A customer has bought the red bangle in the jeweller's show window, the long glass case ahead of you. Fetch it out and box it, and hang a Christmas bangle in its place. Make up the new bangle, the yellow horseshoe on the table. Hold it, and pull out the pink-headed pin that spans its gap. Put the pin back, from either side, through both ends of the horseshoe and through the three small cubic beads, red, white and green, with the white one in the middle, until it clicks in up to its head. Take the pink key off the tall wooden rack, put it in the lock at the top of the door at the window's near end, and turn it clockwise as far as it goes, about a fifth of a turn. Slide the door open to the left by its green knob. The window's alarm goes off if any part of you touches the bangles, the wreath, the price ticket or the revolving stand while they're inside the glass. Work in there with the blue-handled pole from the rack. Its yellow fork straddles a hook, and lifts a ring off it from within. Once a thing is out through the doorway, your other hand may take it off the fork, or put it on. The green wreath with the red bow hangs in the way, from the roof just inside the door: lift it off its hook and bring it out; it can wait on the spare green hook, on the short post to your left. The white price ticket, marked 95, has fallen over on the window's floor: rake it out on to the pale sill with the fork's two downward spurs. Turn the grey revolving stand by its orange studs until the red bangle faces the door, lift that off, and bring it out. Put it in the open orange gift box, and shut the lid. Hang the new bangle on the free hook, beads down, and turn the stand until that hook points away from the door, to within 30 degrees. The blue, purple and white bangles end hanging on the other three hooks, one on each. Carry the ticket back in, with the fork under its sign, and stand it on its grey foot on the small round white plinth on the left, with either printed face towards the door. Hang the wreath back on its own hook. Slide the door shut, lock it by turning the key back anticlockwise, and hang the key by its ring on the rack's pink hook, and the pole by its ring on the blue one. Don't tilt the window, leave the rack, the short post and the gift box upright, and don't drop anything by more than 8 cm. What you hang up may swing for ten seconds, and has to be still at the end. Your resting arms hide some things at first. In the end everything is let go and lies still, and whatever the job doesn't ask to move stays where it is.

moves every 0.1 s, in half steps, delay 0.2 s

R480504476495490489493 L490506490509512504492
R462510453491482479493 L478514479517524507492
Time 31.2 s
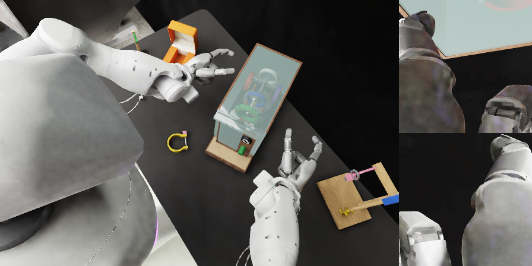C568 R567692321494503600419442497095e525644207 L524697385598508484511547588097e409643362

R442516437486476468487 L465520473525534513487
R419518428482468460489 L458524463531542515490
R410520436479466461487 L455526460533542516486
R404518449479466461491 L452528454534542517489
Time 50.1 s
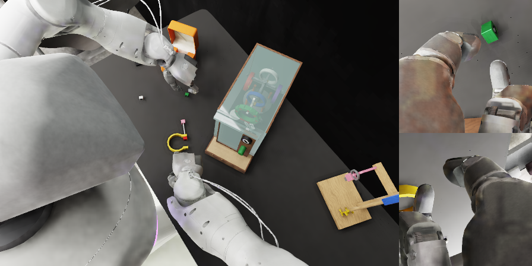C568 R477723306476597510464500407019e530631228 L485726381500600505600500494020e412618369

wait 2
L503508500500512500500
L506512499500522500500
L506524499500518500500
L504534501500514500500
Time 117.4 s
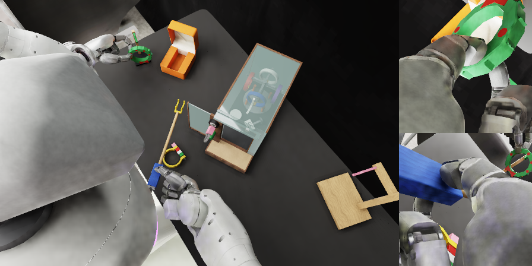C568 R465711303413505549494400499013e528638212 L438706407576564509488500599011e357617361

L502496501
L502496501
L500496503
L500496503
hold
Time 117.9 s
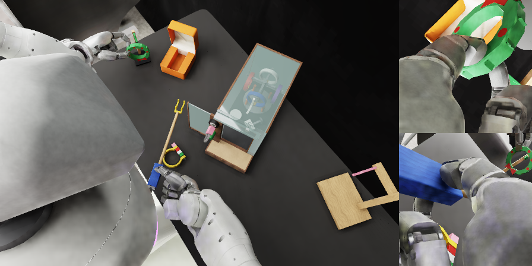C568 R465711303413505549494400499013e528638212 L436705410575565510486500599011e356616360

hold
hold
hold
R508498486498488503490 L498500513501492498492
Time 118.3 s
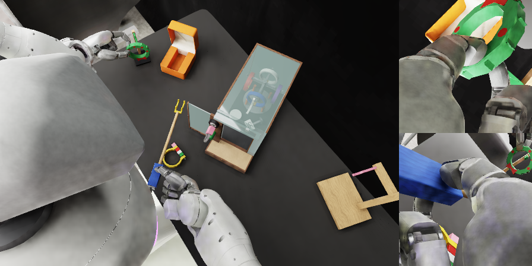C568 R465711303413505549494400499013e528638212 L436705410575565510487500599011e356616360

R516496470495474507490 L494498525501486498492
R535494447494466505490 L494500535500482500492
R547490428492464504490 L494502543502478501492
R552490424494478498490 L497510525502486501492
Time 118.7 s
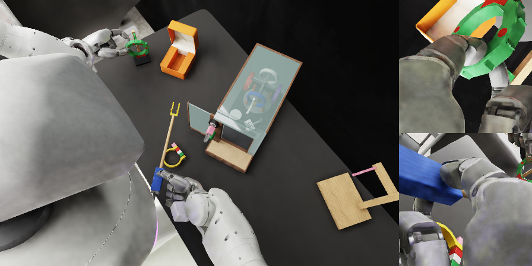C568 R468710297407503536497400501013e529636211 L435705414574565516479500598011e357617361

R550490420496490495490 L500518510
R548490416498500496490e500452438 L499516504
R548490416498508496490e494452429 L499512502
R549490417496516495490 L500506500500498500514
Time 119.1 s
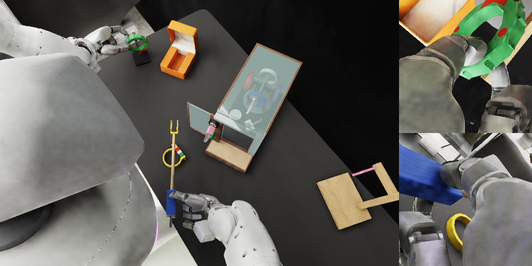C568 R478708280403505522496400504013e530628202 L434707419572565522471499596011e360619362

R551492418495522497490 L503502500500498500511
R564490445494532501490 L502502501500500500525
R575486467492542504490 L500500500500500500520
R558490522492540504490 L489490495500500500509
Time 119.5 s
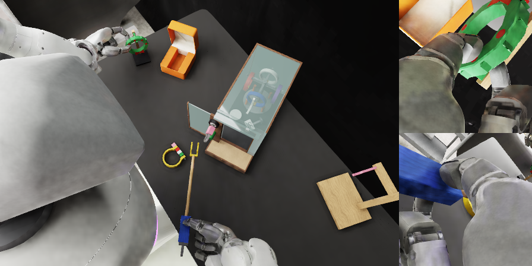C568 R487706264406508532494400507013e527620186 L434708419572565523470499596017e360620362

R539498569494536501490 L476480493
R520500568497526500490 L481468492503504500500
R508502550498516503490 L491460489507508500500
R506502553498514503490 L538456488517516504507
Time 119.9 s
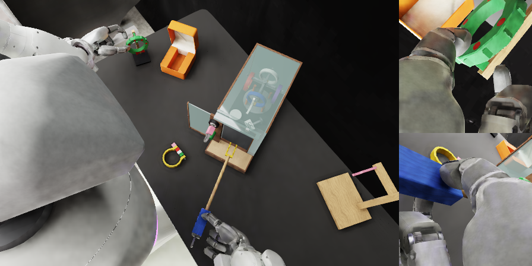C568 R500705269420508560500401513013e525618182 L432705418573565523471499596035e358618361

R507502559499516502490 L581452489525524506507
R506504563499518502490 L598454486528528505509
R506504568497518500490e518508550 L596458485529530508507
R508504572496518502490e519508553 L597464481526532511510
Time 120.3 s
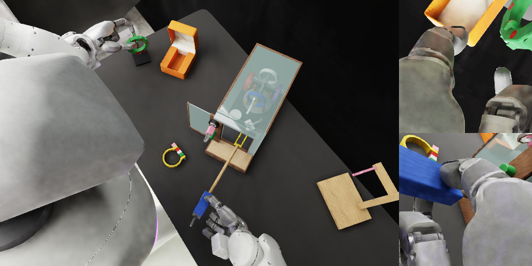C568 R502705282428508569503401514013e528620188 L442696415573565521486484598042e357616361

R511504574496518502490 L595470477525532513508
R509504570499516502490 L595484462524540517514
R508504567499516502490 L595496452523546523512
R506504551497512500490 L582504440517546527519
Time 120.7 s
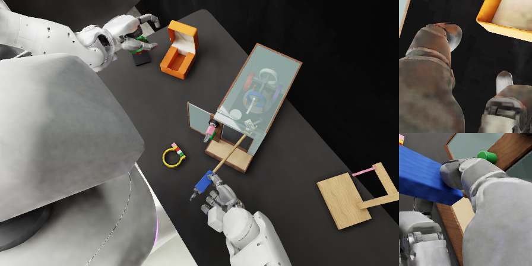C568 R504706297439509579507402516013e531623199 L463689410572568516514464592056e363618364

R502502536499508502490 L570510429514548529515e526510509
R502500518 L565492426517548527519e521506508
R499500504 L562478424520544524514
L568466425524544517509
